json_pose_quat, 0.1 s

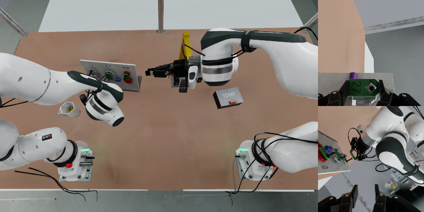R 324 67 378, 6 97 -24, -73 20 65, 34. L 401 437 186, 77 61 -16, 21 -1 98, 55. Camera -53 19 935, 36 1 -93, -1 -100 -1
{"right": {"position": [0.324, 0.067, 0.378], "rotation": [0.268, -0.300, 0.728, 0.556], "gripper": 0.034}, "left": {"position": [0.401, 0.437, 0.186], "rotation": [0.239, 0.380, 0.660, 0.602], "gripper": 0.055}}

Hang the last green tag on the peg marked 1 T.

{"left": {"position": [0.400, 0.440, 0.189], "rotation": [0.237, 0.378, 0.659, 0.605], "gripper": 0.015}}
